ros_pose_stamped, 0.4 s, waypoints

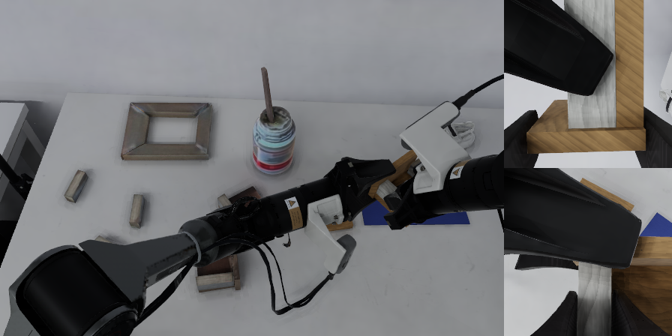R 323 -150 218, 38 32 -87, 64 -76 0, 17. L 356 -126 213, 39 -92 1, 1 -1 -100, 52. Camera -5 38 762, 56 3 -83, 6 -100 0
right_pose: {position: {x: 0.3226, y: -0.1502, z: 0.2182}, orientation: {x: -0.908, y: -0.332, z: -0.240, w: 0.086}}
right_gripper: {position: 0.0167}
left_pose: {position: {x: 0.3559, y: -0.1261, z: 0.2133}, orientation: {x: -0.141, y: 0.688, z: -0.697, w: 0.144}}
left_gripper: {position: 0.0517}

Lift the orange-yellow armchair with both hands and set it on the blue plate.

right_pose: {position: {x: 0.3235, y: -0.1495, z: 0.2223}, orientation: {x: -0.907, y: -0.332, z: -0.243, w: 0.086}}
right_gripper: {position: 0.0022}
left_pose: {position: {x: 0.3559, y: -0.1244, z: 0.2233}, orientation: {x: -0.139, y: 0.687, z: -0.698, w: 0.145}}
left_gripper: {position: 0.0842}
